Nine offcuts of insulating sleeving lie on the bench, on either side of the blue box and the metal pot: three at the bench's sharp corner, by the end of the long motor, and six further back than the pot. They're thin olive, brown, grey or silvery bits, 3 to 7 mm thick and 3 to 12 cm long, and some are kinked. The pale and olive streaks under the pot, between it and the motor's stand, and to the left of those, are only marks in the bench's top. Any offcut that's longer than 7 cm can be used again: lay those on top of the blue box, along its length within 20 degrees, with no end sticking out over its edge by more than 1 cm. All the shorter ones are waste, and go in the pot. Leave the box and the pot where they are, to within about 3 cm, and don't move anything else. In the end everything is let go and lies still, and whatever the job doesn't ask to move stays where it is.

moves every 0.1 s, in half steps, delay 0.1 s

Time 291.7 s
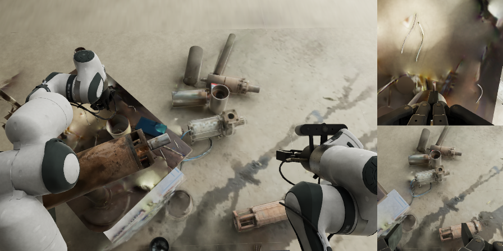C563 R585692324497588547600502502089e578642173 L412761398496600501560502580003e412642290

L568480404498500493498
L568486401500500494498
L557486416
L540510433500498494498
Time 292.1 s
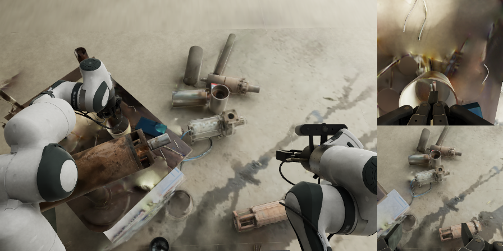C563 R585692324497588547600502502089e578642173 L419763389497600500560502580003e413638286

L526530450500498494498
L515524464
L508530480
L503532491
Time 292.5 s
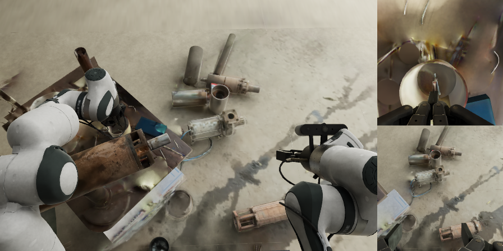C563 R585692324497588547600502502089e578642173 L422769384498600499560502580003e414637286

L500528497
L499528499
L499522501
L499516504
